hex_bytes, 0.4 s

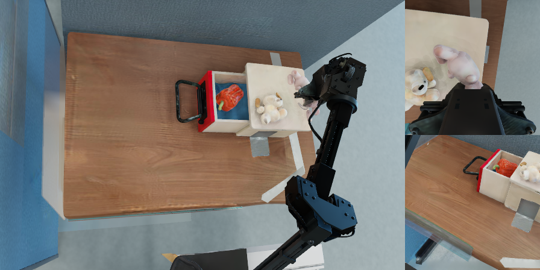R 456 613 271, 17 98 3, 97 -18 14, 22. Camera 766, 31 92 25, 95 -32 0

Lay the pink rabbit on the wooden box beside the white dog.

7F67E18F283C7AF7F7FFF
